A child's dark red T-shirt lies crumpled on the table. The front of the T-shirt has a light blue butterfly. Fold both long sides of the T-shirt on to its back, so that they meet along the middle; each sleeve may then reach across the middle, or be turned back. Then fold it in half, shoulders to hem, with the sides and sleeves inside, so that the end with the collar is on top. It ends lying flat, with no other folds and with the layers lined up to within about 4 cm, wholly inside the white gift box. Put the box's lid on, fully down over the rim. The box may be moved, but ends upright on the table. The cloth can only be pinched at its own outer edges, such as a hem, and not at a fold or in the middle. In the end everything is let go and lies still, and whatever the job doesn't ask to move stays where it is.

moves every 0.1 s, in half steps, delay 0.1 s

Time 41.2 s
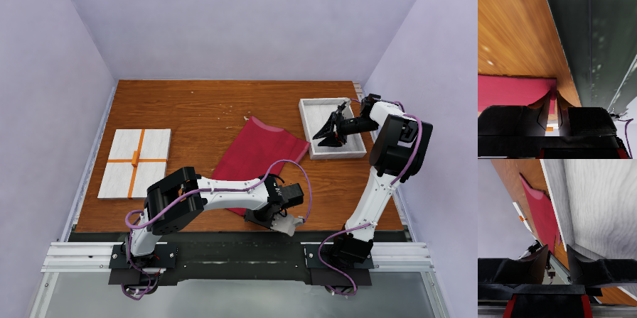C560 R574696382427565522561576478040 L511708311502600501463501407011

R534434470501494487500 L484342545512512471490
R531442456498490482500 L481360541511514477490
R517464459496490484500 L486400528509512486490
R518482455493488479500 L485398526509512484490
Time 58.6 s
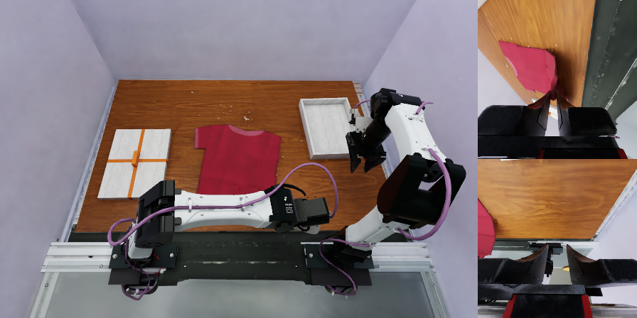C560 R596678341500600497600500501040 L523685311513590542485543411012

L505568450490480510490
L500560457492480510490
L497552462492482510490
L490548467494484512490
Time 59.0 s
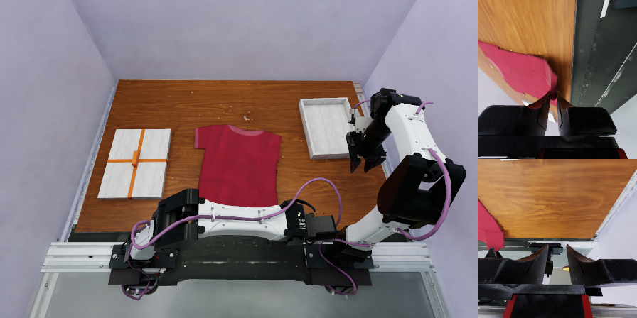C560 R596678341500600497600500501040 L527695304508592539492540409012

L487542470494486512490
L482530477496490511490
L481526482496490511490
L480524484496490511490
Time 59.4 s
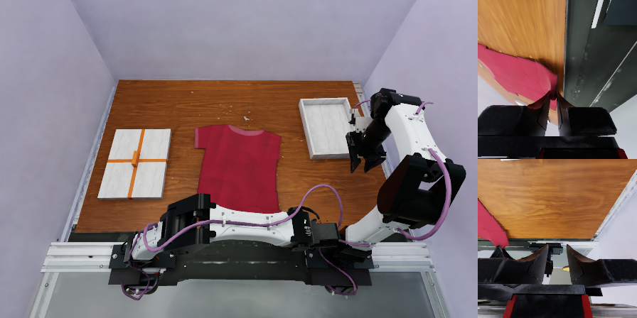C560 R596678341500600497600500501040 L528699301506592538496538408012

L480526484496490511490
L479530482497490513490
L479530480497490513490
L479528482499490513490
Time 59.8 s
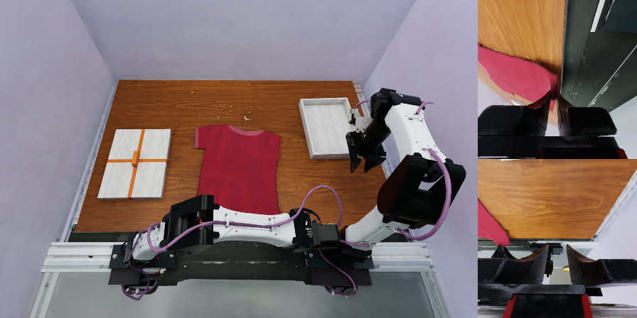C560 R596678341500600497600500501040 L529702300505592538501538407012

L476522485499492513490
L475516487499494513490
L475512491499496513490
L475510491499498513490
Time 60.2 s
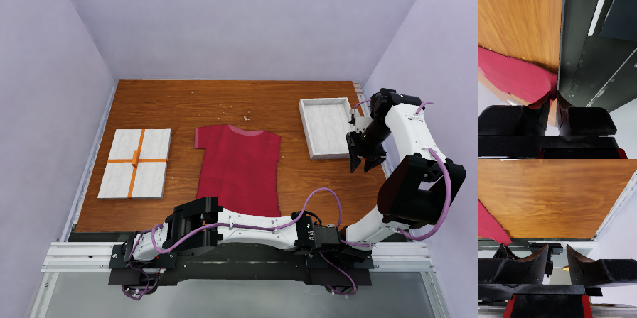C560 R596678341500600497600500501040 L529703299504593538503538407011

L475510491499498513490
L475510491499500513490
L478510493499500513490
L480508494498500511490
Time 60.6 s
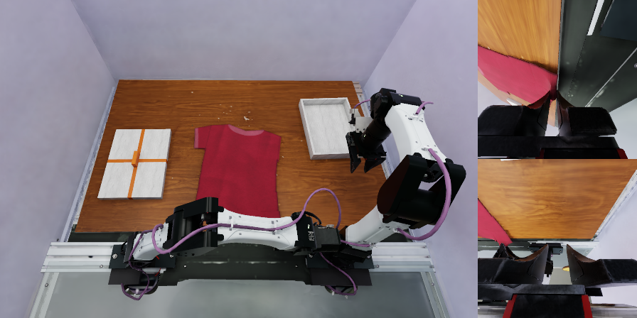C560 R596678341500600497600500501040 L528704298502593538503538407011

L485506497500500508490
L492500500
hold
hold
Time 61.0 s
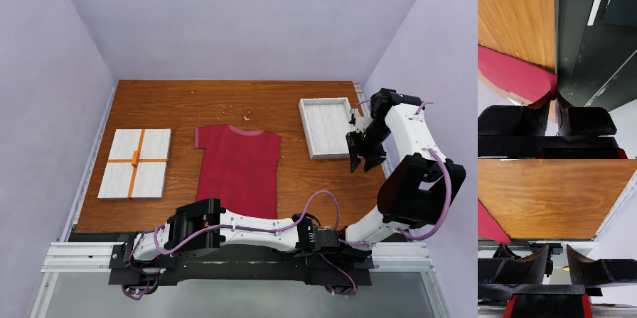C560 R596678341500600497600500501040 L526705298499593537502537407011

hold
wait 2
L502500501500500498534
L502500501500500498534
L502500501500500498530
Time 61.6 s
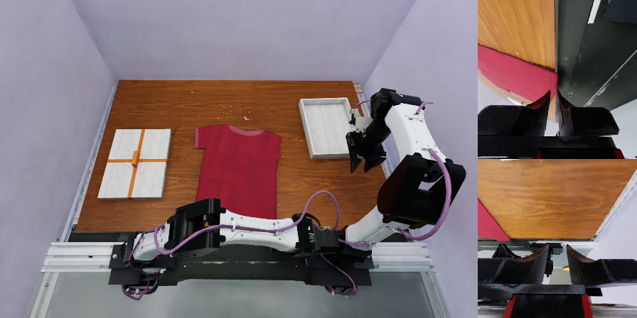C560 R596678341500600497600500501040 L526705298499593537502537407028

hold
hold
hold
hold
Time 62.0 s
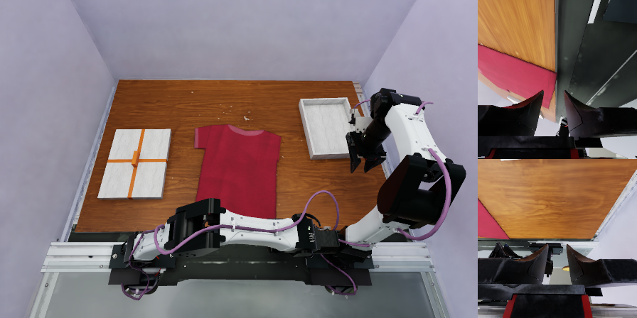C560 R596678341500600497600500501040 L526705298499593537502537407044

R472502504502502501500 L501472494
R445506509505502503500 L501444485
R419508515507504504500 L482432492500492498500
R403510516508506506500 L459428499497484497500
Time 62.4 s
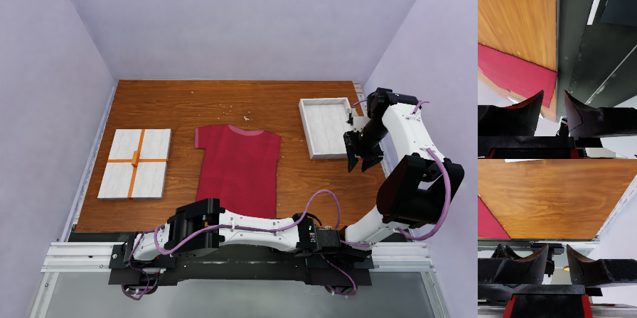C560 R592678342500600497600500502040 L527702297500593537502537407044

R402508519510510508500 L432434508496478499500
R427504515512510506500 L436442509496482499500
R427504515512512506500 L426452519495476497500
R424506516512512506500 L415466532495470495500
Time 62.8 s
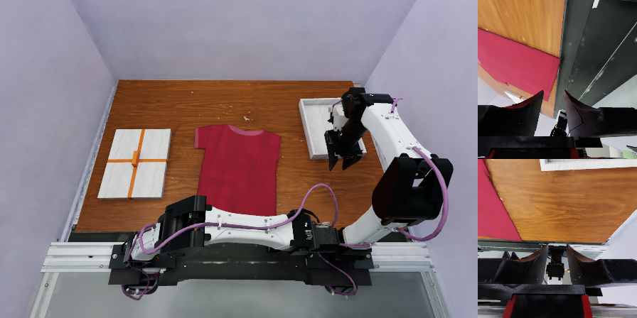C560 R579680344498600499600502502040 L522695296499593536508536407044

R410506519514512507500 L398476538493462496500
R425504515512508507500 L427476531496468493500
R428506517512510507500 L437474531495468489500
R426506519512512507500 L434480527495470489500
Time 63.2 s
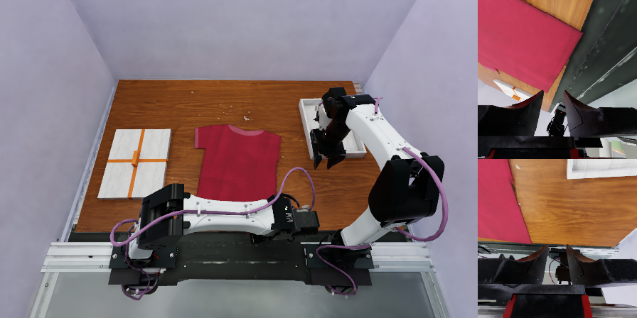C560 R566681346495600503600505501040 L509692302494594533523533409044

R413508522512512507500 L415484532493466489500
R426508517510508506500 L429482529496470491500
R425510521508510506500 L435478529497470488500
R422512526508512508500 L434482527495470489500
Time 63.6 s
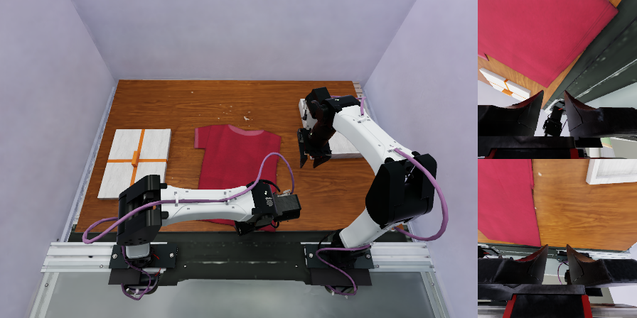C560 R555682347493600506600507500040 L498690306492595530537530412044

R409512531510512508500 L417488530494466491500
R421504531512508507500 L430488526494472491500
R420498535514510509500 L432486526496472491500
R418498537516510509500 L429486522496472491500
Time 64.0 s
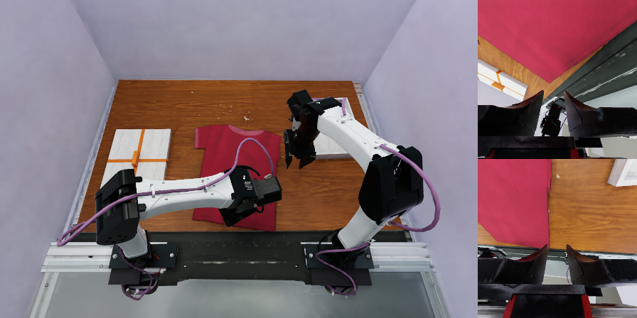C560 R545684348492599507600508498040 L488688310491596526549527417044

R405502540514510509500 L414488526494468491500
R420502535514508507500 L429488522494472493500
R420502535514510509500 L429488522494472493500
R420500535514510509500 L427492521495474495500
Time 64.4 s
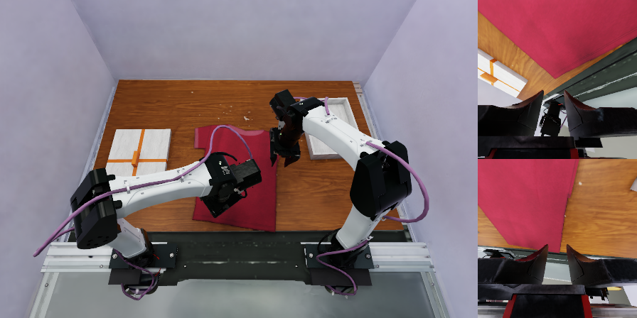C560 R532686350489599510599512497040 L478686315492597523563523426044

R407500540516510509500 L411494523491470496500
R420500537514508507500 L426492519495476495500
R420502535516508507500 L428490517493480496500
R423500538516510507500 L425492513491482498500
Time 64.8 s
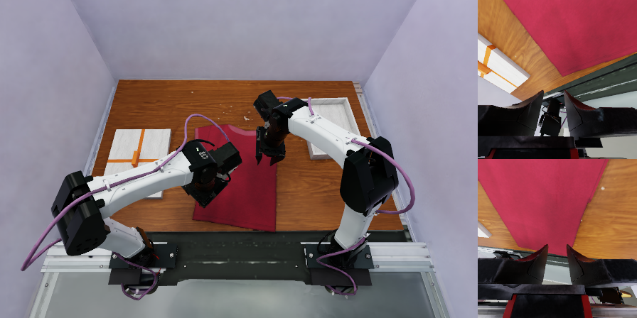C560 R521687352486598512599515496040 L468685319492598521575519436044

R409500543518510508500 L411494516489478498500
R423500538516510507500 L425494511492482500500
R420502535516510507500 L430494506491484498500
R420500537515510505500 L431494506491486498500
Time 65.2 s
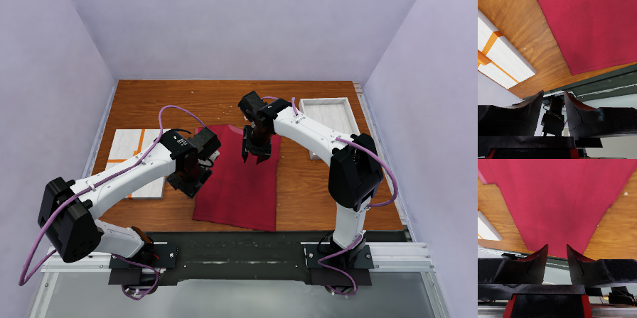C560 R510688354483597515598518494040 L458683324492598518583516447044

R407500542518510506500 L420494510489480496500
R422498536518508506500 L431496506489484498500
R423502532516510507500 L437496502489486498500
R424500536516510507500 L439494502491488496500
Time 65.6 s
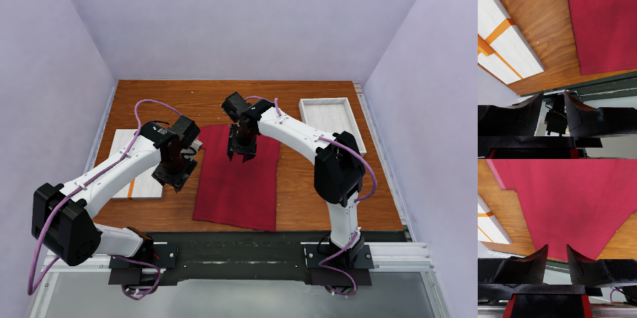C560 R497690356481597518598520493040 L448682328492599514590513458044

R407498542518510506500 L430492508490484494500
R424500534515508505500 L440490508493486496500
R424502528515508505500 L441486512495486495500
R426502527513510503500 L442484515494486493500
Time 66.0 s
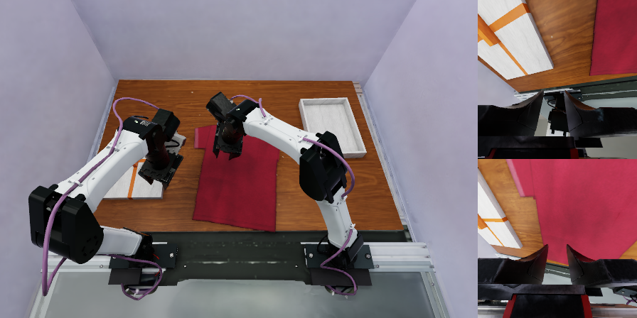C560 R486691360479595522597523493040 L439682330492599509594511467044

R414498534515510505500 L429482522494480491500
R419510531513510503500 L416484528492474492500
R435522519510508500500 L418488525488476493500
R452528515507510496500 L420490525488478491500
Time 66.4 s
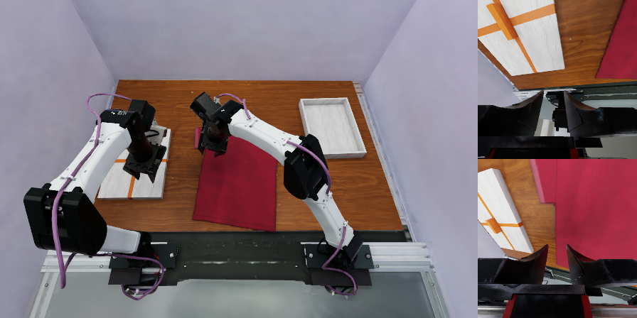C560 R473692364475593527596528492040 L428680334494600508598507482044

R471532515505508495500 L420488525488478491500
R485534514504508493500 L421488522490478490500
R496532511502506491500 L428488519490478490500
R500526510504506491500 L443490511491484490500
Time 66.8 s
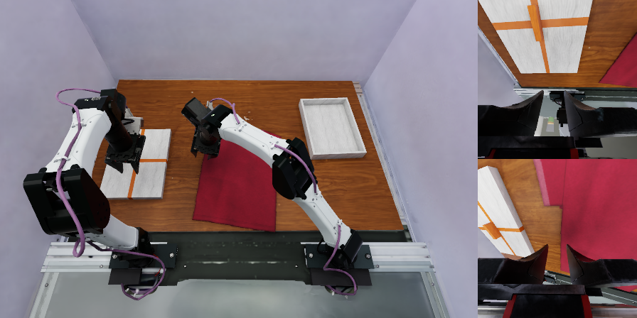C560 R468698364478594526596526490040 L413678341496600503600504499044

R498528511504504493500 L469494501492492492500
R500530508504504493500 L490496494494498493500
R500524508505504495500 L502498491495502495500
R498526509505504495500 L504498491495504495500
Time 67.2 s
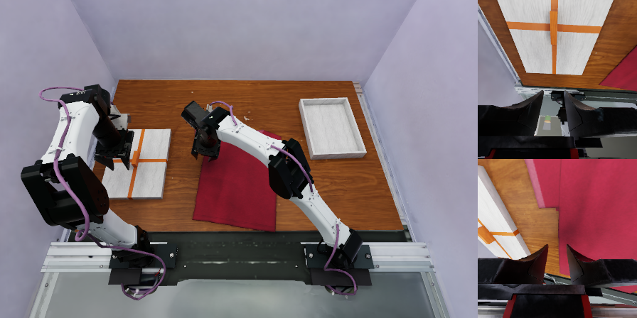C560 R468702364480595525597523489040 L408678342498600501600502504044

R498526509507504496500 L503498493497504495500
R496520511507504496500 L503498493497504495500
R496524511508504498500 L501498496
R494524512508502498500
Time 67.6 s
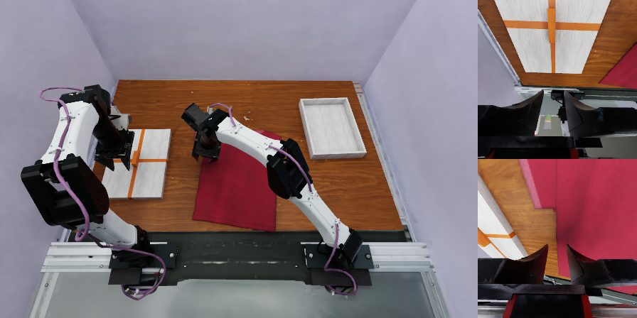C560 R469704364481595524597522489040 L409677341499600501600501503044

R494524512508502498500
R496524511508502498500
R496528509508502498500
R498530509508502498500
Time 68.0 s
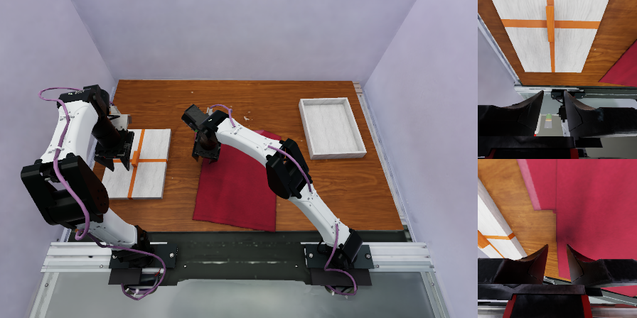C560 R468706364481595524597522489040 L409677341500600500600500502044

R496522509508502498500
R494512512508502500500
R493506512510502500500
R493506512510502500500
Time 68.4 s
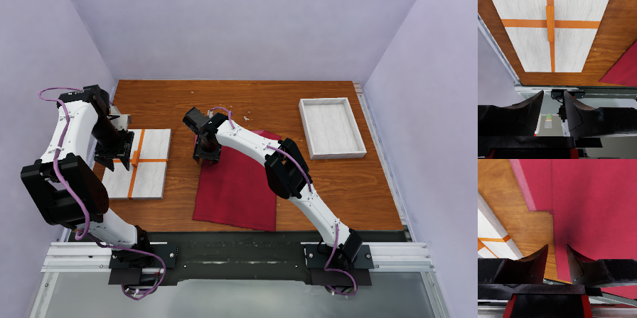C560 R469708364481595524597522489040 L409677341500600500600500502044

R494506512508502500500
R496506509508502498500
R497504507
R501504504
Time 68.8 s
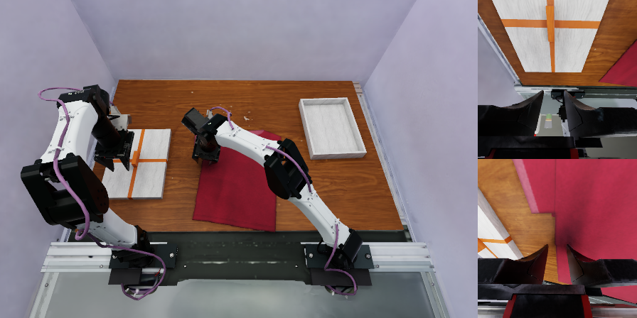C560 R468709365481595527597522489040 L409677341500600500600500502044

R502504501
R502504501
R504504499
R505504497
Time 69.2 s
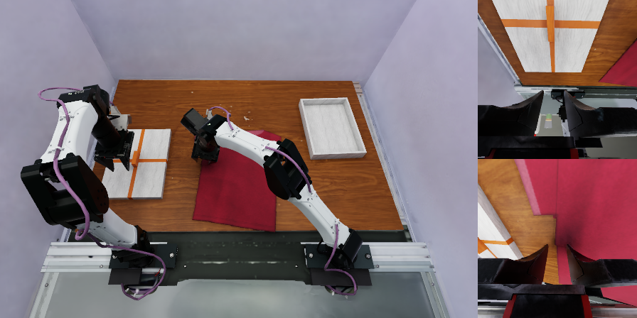C560 R467709366481594529597523489040 L409677341500600500600500502044

R505504497
R505504497
R503502497
R503504497
R503502497
R503502497
R503502497
R503502497
R503502497
R503502497
R503504497498500500460
R502506500498500500460
R500506500498500500474
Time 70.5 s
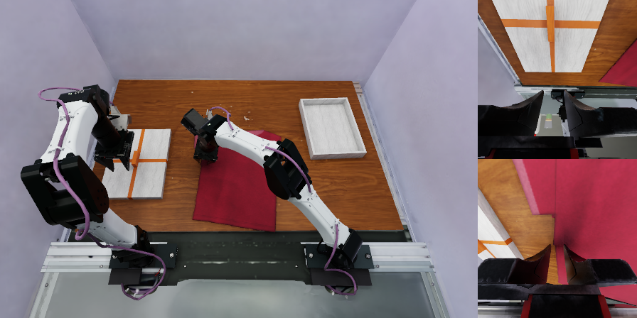C560 R468709365482594528597522489020 L409677341500600500600500502044

R496500501500500502490
R496498499500500502490
R496500501500500502490
R496500501
R496498501
R496498501
R496500501
hold
R496500501
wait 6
R504476499
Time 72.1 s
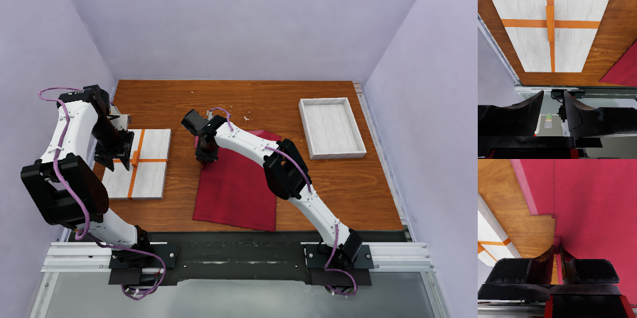C560 R468710365482594528597522489012 L409677341500600500600500502044

R512452499499500504490
R524414497
R535376492499498506490
R550340493500500508490
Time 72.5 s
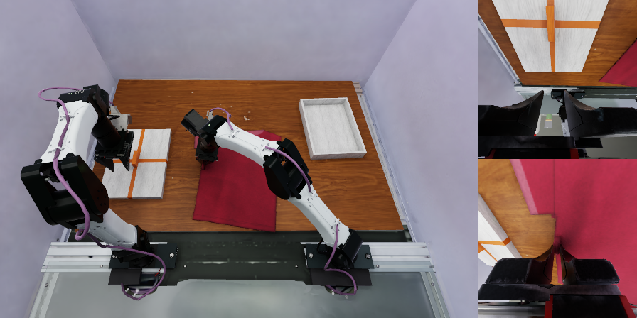C560 R469709364483595527597521488012 L409677341500600500600500502044

R541348499505500511490
R548340501505498513490
R561350496505498511490
R574354491502496510490
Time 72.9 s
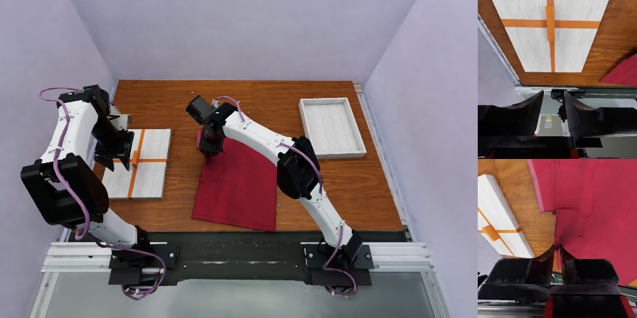C560 R473693364479594528596525487012 L409677341500600500600500502044

R596358488502496510490
R574382491504496509490
R582388489505496511490
R565418489506494517490
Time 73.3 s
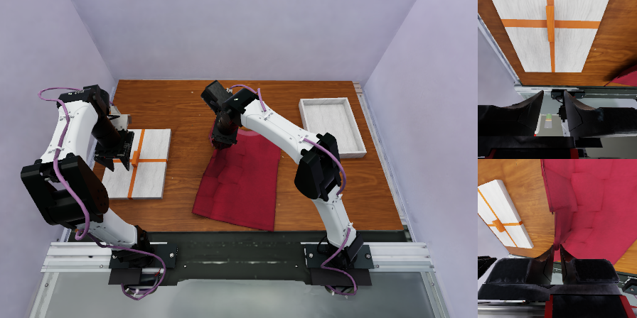C560 R484679364478594527595527486012 L409677341500600500600500502044

R562444486505494521490
R550454495509496529490
R530454507515496538490
R519464512518494543490
